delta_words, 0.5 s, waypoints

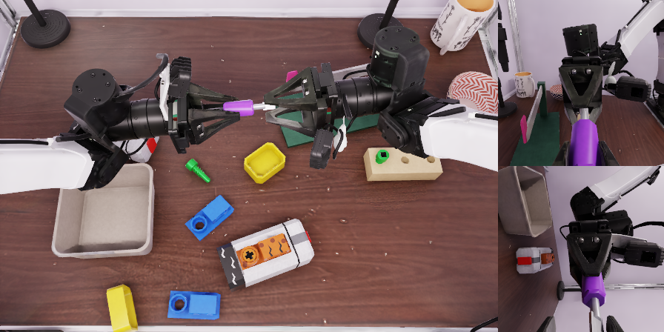R 38 505 335, -99 10 -9, -10 -99 7, 41. L -24 498 329, 99 -7 8, 8 -4 -100, 21. Camera 723, 0 90 43, 100 0 0

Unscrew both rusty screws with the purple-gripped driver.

R right 22 up 15 near 2 tipaway 2 ccw 1 tipleft 1 open 1 L left 58 down 38 away 16 tipnear 7 ccw 15 tipleft 17 close 21
